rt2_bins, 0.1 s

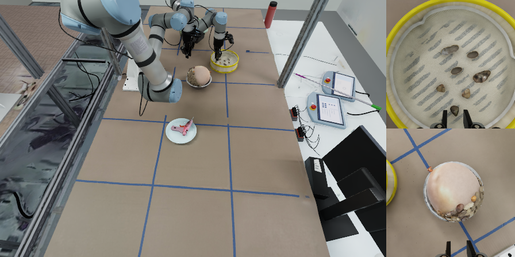R 322 8 211, 0 0 -100, -51 -86 0, 27. L 525 198 67, 0 0 -100, 24 -97 0, 27. Camera 422 -1139 995, -3 58 -82, 100 6 0

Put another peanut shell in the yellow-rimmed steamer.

0 128 128 128 128 128 128 175 128 128 128 128 128 123 175
